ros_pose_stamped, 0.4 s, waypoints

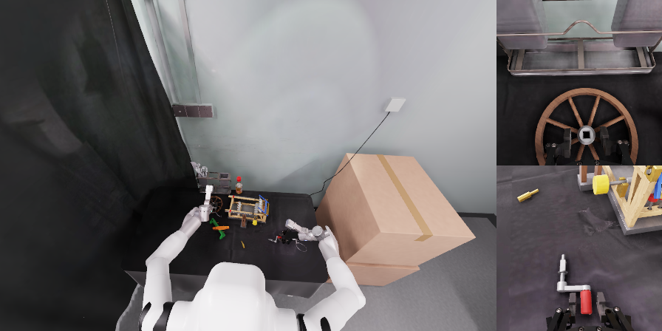R 476 -231 20, 17 75 -64, 98 -22 0, 26. L 675 243 26, 70 2 -71, 3 -100 0, 39. Camera -54 -29 1213, 69 3 -73, 7 -100 3
right_pose: {position: {x: 0.4761, y: -0.2306, z: 0.0198}, orientation: {x: -0.708, y: -0.566, z: -0.329, w: 0.265}}
right_gripper: {position: 0.0264}
left_pose: {position: {x: 0.6748, y: 0.2431, z: 0.0261}, orientation: {x: -0.925, y: -0.016, z: -0.380, w: 0.006}}
left_gripper: {position: 0.0388}

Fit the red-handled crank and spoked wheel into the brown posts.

right_pose: {position: {x: 0.4753, y: -0.2288, z: 0.0138}, orientation: {x: -0.711, y: -0.563, z: -0.328, w: 0.264}}
right_gripper: {position: 0.0000}
left_pose: {position: {x: 0.6790, y: 0.2425, z: 0.0240}, orientation: {x: -0.923, y: -0.016, z: -0.383, w: 0.007}}
left_gripper: {position: 0.0000}
